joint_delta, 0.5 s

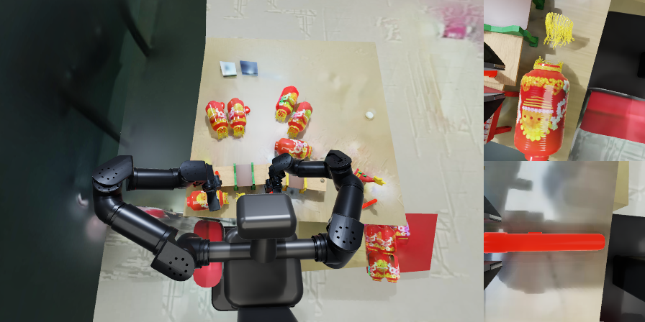R joints -65 -29 116 -83 28 -29 53, 277 -118 28, -25 -2 -97, -6 100 0, 40. L joints -114 57 -142 -139 -17 2 -60, 270 186 240, 0 0 -100, -18 98 0, 25. Camera 32 51 1326, 32 0 -95, -3 -100 -1

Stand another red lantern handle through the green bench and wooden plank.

R509508503516504497490460 L500500500500500500500501
